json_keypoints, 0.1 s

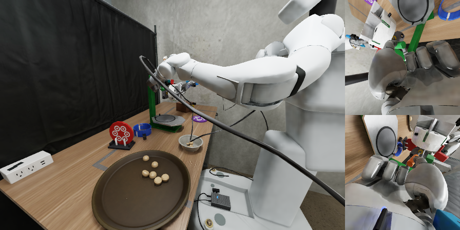R 591 -104 269, 12 97 -20, -81 21 54, 17, tips -17 -144 241, -16 -169 242, -3 -140 142, 17 -141 135, 35 -148 125. L 607 62 300, -9 -63 -77, 100 -3 -8, 18, tips -57 151 221, -57 179 223, -30 149 127, -9 151 124, 10 157 116. Camera 279 780 407, 33 -88 -34, -94 -35 -1
{"right": {"points": [577.1, -220.6, 293.0, 606.4, -107.9, 258.6, 576.5, -100.0, 278.5], "thumb": [-17.2, -143.9, 241.3], "index": [-15.6, -169.4, 241.5], "middle": [-3.3, -139.6, 141.7], "ring": [16.8, -141.4, 135.3], "little": [35.0, -147.6, 124.6]}, "left": {"points": [617.3, 138.0, 392.5, 625.8, 61.7, 298.3, 587.7, 63.0, 301.5], "thumb": [-57.3, 150.7, 221.1], "index": [-56.8, 178.8, 222.8], "middle": [-30.1, 149.3, 127.2], "ring": [-9.0, 150.7, 123.6], "little": [10.4, 156.8, 115.9]}}

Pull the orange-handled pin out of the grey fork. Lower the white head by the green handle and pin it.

{"right": {"points": [576.5, -221.9, 292.8, 598.6, -107.4, 262.8, 582.3, -103.1, 273.6]}, "left": {"points": [618.8, 139.6, 402.1, 620.8, 62.8, 309.3, 600.8, 63.4, 310.5]}}
